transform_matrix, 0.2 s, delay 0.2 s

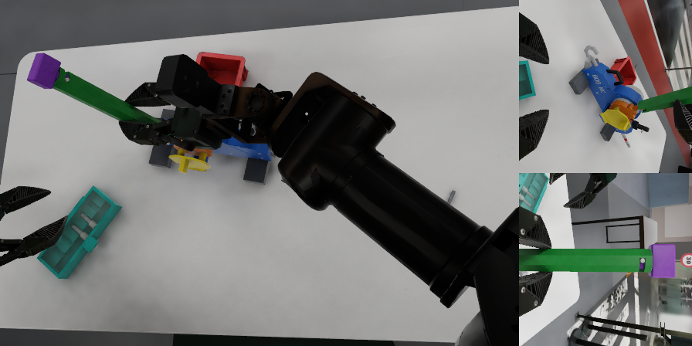R 549 132 245, 16 94 -31, 99 -17 0, 27. L 425 303 139, 57 -63 -53, -74 -67 0, 57. Camera 308 -204 862, 23 20 -95, 5 -98 -20
right matrix: 0.050 0.986 0.159 0.549 0.305 -0.167 0.938 0.132 0.951 0.002 -0.309 0.245; gripper: 0.027
left matrix: 0.358 -0.744 0.565 0.425 -0.393 -0.669 -0.631 0.303 0.847 0.003 -0.532 0.139; gripper: 0.057

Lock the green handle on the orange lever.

right matrix: 0.052 0.986 0.157 0.547 0.311 -0.165 0.936 0.126 0.949 0.000 -0.315 0.229; gripper: 0.000
left matrix: 0.358 -0.743 0.565 0.425 -0.393 -0.669 -0.631 0.303 0.847 0.004 -0.532 0.139; gripper: 0.058
